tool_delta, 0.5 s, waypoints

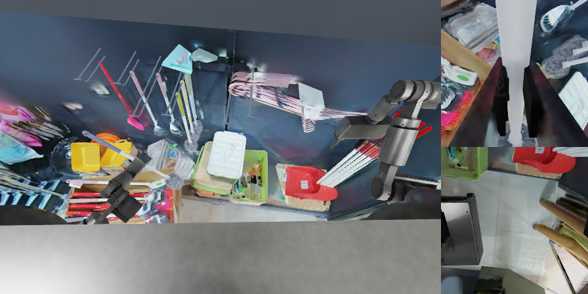R 529 695 405, 1 100 -4, 100 -1 2, 96. L -361 811 373, -5 76 65, 67 -45 59, 9. Base. Camera 1776, 0 87 50, 100 0 0

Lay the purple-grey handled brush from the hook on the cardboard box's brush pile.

R500500500 L552398532529477460491 B500500500
